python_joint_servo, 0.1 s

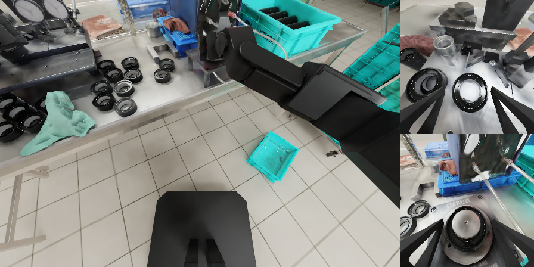R joints -61 17 68 -94 -45 -52 52, 706 -26 100, 84 21 -51, 24 -97 0, 92. L joints 53 -63 -41 77 60 46 -53, 639 627 129, 59 53 -61, 67 -74 0, 85. Torso joints 100. Base. Camera 219 27 343, 49 -1 -87, 1 -100 2
right.servo_j([-1.070, 0.301, 1.179, -1.637, -0.789, -0.910, 0.914])
right.gripper.move(0.092)
left.servo_j([0.919, -1.101, -0.711, 1.347, 1.042, 0.809, -0.921])
left.gripper.move(0.085)
torso.move(0.100)
base.move(0.000, 0.000, 0.000)

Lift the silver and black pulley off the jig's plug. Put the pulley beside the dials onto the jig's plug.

right.servo_j([-1.070, 0.299, 1.178, -1.636, -0.790, -0.909, 0.914])
left.servo_j([0.919, -1.095, -0.711, 1.328, 1.045, 0.794, -0.909])
left.gripper.move(0.086)
